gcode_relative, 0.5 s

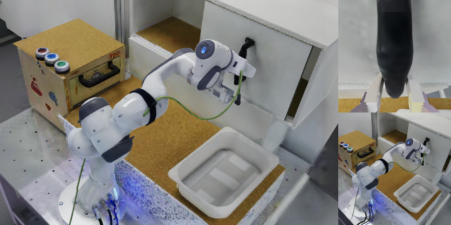R 544 -271 406, 82 0 -57, -1 -100 0, 29. Camera -621 -871 1247, 58 48 -66, 67 -74 5

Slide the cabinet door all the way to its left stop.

G91 G1 X-0.3 Y62.2 Z1.2 A0.1 B0.1 C0.1 S0.0
